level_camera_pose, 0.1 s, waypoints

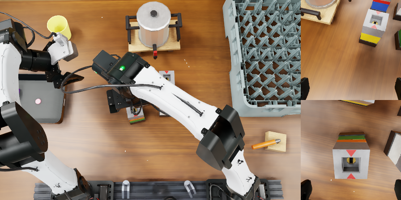R -57 750 227, -1 100 0, 98 1 21, 92. L -237 717 343, 67 71 23, 32 0 -95, 92. Camera 898, -1 95 30, 100 1 0
R486688307499600500598501521092 L441679336567571523532500405092

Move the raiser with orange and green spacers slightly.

R488701304498600501598502520092
